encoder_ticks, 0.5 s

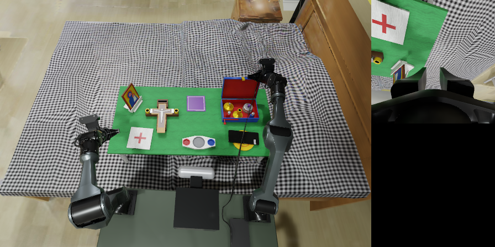R joints -7 141 -132 15 39 -18, 662 -346 459, 76 5 -65, -6 100 1, 15. L joints 21 68 -42 2 39 0, 262 397 460, 49 18 -85, -34 94 0, 21. Camera -138 21 1347, 47 1 -88, 5 -100 2
1963,3653,551,2216,2492,1843,15,2281,2816,1572,2069,2491,2044,21

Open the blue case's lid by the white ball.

1969,3658,585,2236,2392,1820,10,2281,2816,1572,2069,2491,2044,22
